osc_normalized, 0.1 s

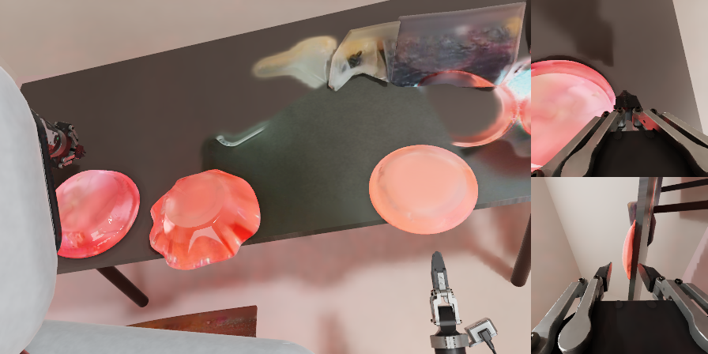R 414 -213 -10, 91 13 39, 38 5 -92, 50. L 589 514 81, 46 19 -87, 88 -19 43, 0. Camera -6 -190 844, 55 29 -79, 16 -96 -24

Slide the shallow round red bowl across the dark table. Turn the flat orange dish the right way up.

[0.023, 0.003, 0.006, 0.000, 0.000, 0.000, -0.01, -0.001, 0.000, -0.029, 0.000, 0.000, 0.000, 1.00]
